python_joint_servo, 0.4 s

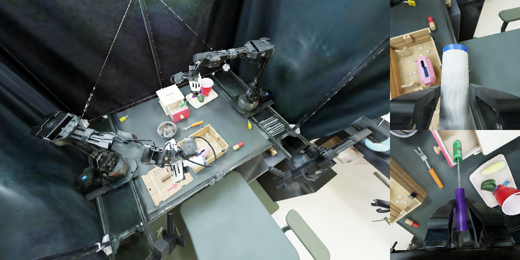R joints -18 3 0 -1 83 12, 116 -105 206, 4 4 -100, 87 -49 2, 17. L joints -47 -10 11 21 58 -38, -252 140 260, -15 -56 -82, -97 26 1, 39. Camera -434 216 837, 45 -26 -85, -50 -87 0
right.servo_j([-0.311, 0.051, 0.002, -0.018, 1.456, 0.212])
right.gripper.move(0.017)
left.servo_j([-0.813, -0.170, 0.185, 0.362, 1.020, -0.671])
left.gripper.move(0.039)

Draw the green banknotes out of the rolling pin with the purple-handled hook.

right.servo_j([-0.368, 0.402, -0.532, 0.055, 1.924, 0.177])
right.gripper.move(0.001)
left.gripper.move(0.000)
